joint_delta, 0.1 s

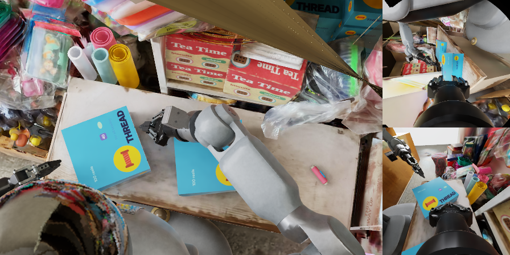R joints -41 59 -24 93 2 -26 -44, 346 69 95, 6 67 -74, 100 -9 0, 2. L joints 104 -40 -22 -83 86 -24 -49, 207 266 102, 61 -71 -34, -18 29 -94, 35. Camera 80 -115 1334, 23 4 -97, 18 -98 0

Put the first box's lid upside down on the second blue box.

R498503497490497510505499 L481489513513509500501499
